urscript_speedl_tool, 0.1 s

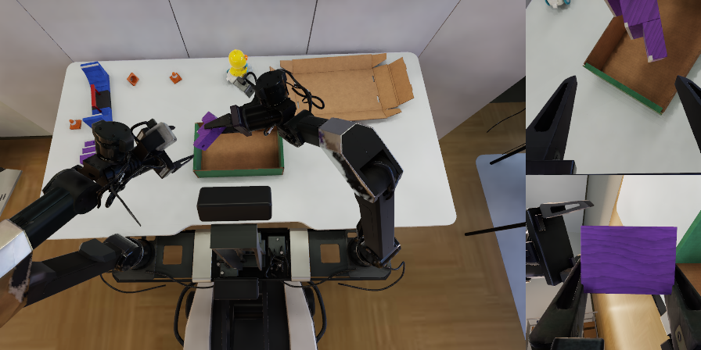R -120 644 332, -96 26 -12, 23 95 22, 54. L -199 633 286, 54 59 60, 57 27 -78, 79. Camera 820, 0 95 31, 100 0 0

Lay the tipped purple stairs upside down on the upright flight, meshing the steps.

speedl(in_tool([0.025, 0.027, 0.017, -0.20, -0.09, 0.64]), a=5) # right
rq_move(222) # right
speedl(in_tool([0.002, 0.019, 0.023, 0.52, -0.20, 0.30]), a=5) # left
rq_move(42) # left
